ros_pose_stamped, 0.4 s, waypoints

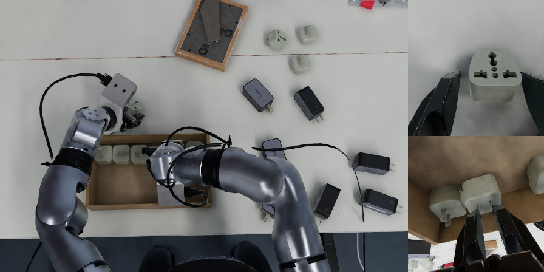R 310 67 50, 43 0 -91, 0 100 -1, 14. L 415 163 20, 49 -34 -81, -57 -82 0, 53. Camera 54 11 917, 31 -1 -95, -2 -100 0
right_pose: {position: {x: 0.3098, y: 0.0671, z: 0.0498}, orientation: {x: 0.000, y: 0.976, z: -0.003, w: 0.218}}
right_gripper: {position: 0.0135}
left_pose: {position: {x: 0.4145, y: 0.1631, z: 0.0199}, orientation: {x: 0.907, y: -0.283, z: 0.297, w: 0.095}}
left_gripper: {position: 0.0533}

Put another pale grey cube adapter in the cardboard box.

right_pose: {position: {x: 0.3124, y: 0.0602, z: 0.0429}, orientation: {x: -0.002, y: 0.975, z: -0.002, w: 0.224}}
right_gripper: {position: 0.0000}
left_pose: {position: {x: 0.4145, y: 0.1632, z: 0.0200}, orientation: {x: 0.907, y: -0.282, z: 0.297, w: 0.095}}
left_gripper: {position: 0.0538}
